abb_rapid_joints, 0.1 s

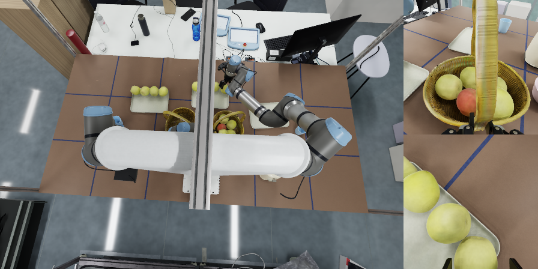R joints 52 -29 42 -67 131 8, 710 -158 67, -8 11 -99, 67 -73 -14, 87. L joints -14 -124 -95 -142 -88 -20, 315 -74 129, 23 -67 -70, -92 -39 7, 22. Camera -171 -12 1587, 29 2 -96, 5 -100 0
T_ROB_R: MoveAbsJ [51.8,-29.1,41.7,-67.1,130.5,7.6], vmax, fine, tool0;
T_ROB_R: g_MoveTo 86.7;
T_ROB_L: MoveAbsJ [-13.8,-123.7,-94.7,-141.9,-88.3,-20.1], vmax, fine, tool0;
T_ROB_L: g_MoveTo 21.9;

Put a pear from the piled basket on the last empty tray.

T_ROB_R: MoveAbsJ [54.2,-40.2,65.7,-79.9,130.9,-4.2], vmax, fine, tool0;
T_ROB_R: g_MoveTo 87.6;
T_ROB_L: g_MoveTo 0.0;
